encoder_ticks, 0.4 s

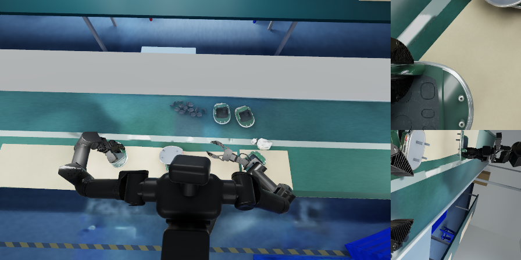R joints 15 -55 30 -97 -15 -39 21, 303 -112 261, 43 89 -14, 88 -37 28, 62. L joints -5 76 -22 -69 -55 -60 -22, 296 521 154, 11 -21 -97, -58 78 -24, 17. Camera -33 -22 1506, 34 1 -94, 3 -100 0
2222,1424,2395,943,1879,1604,2292,62,1995,2913,1792,1268,1425,1367,1793,17

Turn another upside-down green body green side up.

2222,1424,2395,943,1879,1604,2292,62,1969,2880,1751,1287,1273,1380,1800,0
